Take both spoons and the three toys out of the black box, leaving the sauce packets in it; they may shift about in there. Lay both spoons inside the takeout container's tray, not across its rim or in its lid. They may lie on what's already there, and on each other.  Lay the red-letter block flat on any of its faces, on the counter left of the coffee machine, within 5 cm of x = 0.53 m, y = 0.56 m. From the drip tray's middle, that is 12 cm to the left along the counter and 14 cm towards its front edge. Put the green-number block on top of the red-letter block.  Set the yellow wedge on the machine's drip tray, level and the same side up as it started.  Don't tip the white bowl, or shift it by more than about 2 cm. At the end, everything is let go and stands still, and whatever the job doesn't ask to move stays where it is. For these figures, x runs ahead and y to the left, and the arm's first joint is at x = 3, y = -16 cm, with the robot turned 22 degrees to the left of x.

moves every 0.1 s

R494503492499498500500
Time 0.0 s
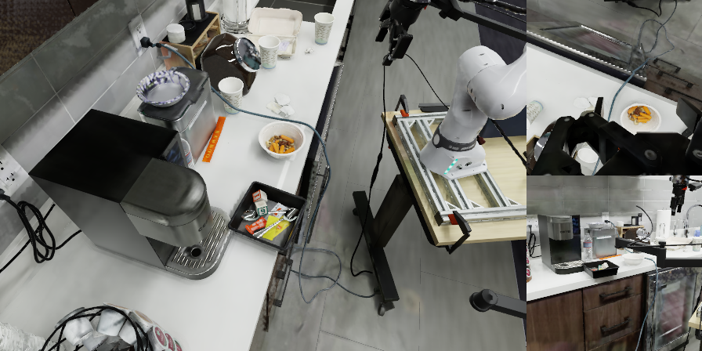C552 R584624449488598515504516401088e710573443

R488507485499497501500
R473514467497493502500
R460522451496490503500
R450529438495488503500
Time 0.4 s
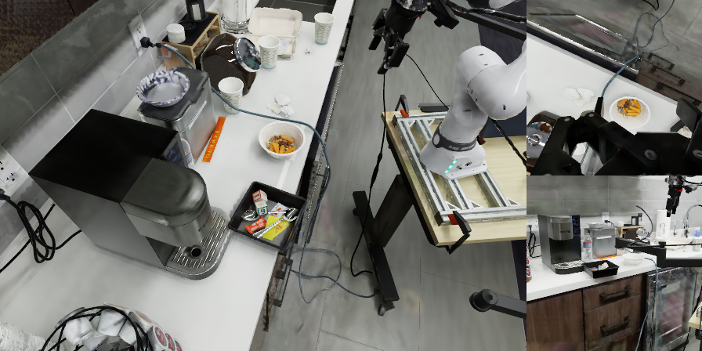C552 R577627440484598512511514402088e707571445

R445533431495487503500
R442534429494487502500
R441534428494488502500
R440532428493488502500
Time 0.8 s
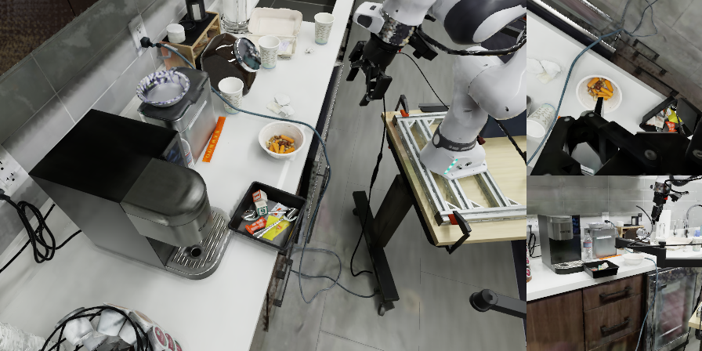C552 R562637420479598505525511404088e693564445

R438531428493487502500
R438533428493487502500
R437536429493486502500
R437541431493485503460
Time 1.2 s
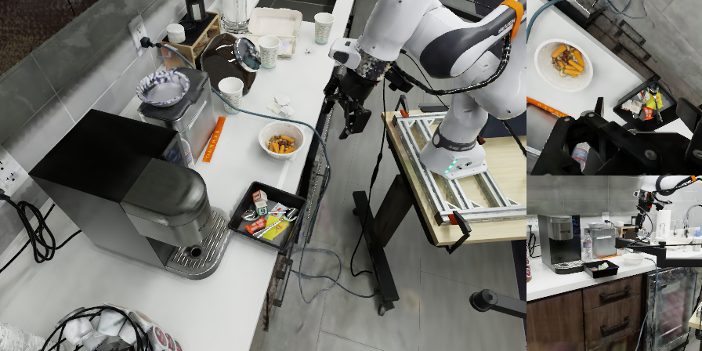C552 R546647399474597496537506407087e673559442

R437545432493484503460
R439550434494484503460
R439553435494484503460
R441555438494484503460
